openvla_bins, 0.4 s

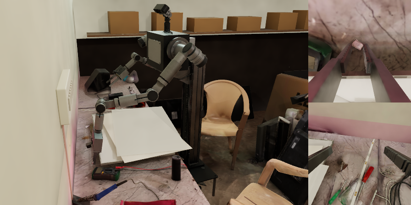R -360 -153 2174, -73 68 -6, -38 -33 86, 92. L -325 319 1475, -17 94 29, -25 -32 91, 19. Base. Camera 843, 0 -94 -34

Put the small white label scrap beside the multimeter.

128 128 128 128 128 128 255 121 145 133 128 128 130 0 128 128 128
